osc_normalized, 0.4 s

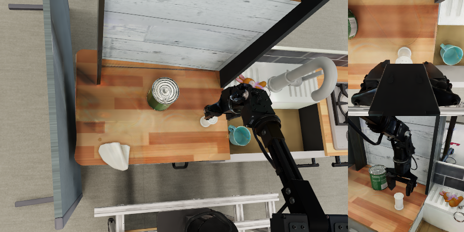R 284 -7 82, 1 1 -100, 10 -100 -1, 49. Camera 126 266 710, 21 -24 -95, 4 -97 26

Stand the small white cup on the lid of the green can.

[0.001, -0.003, -0.171, 0.000, 0.003, -0.001, -1.00]
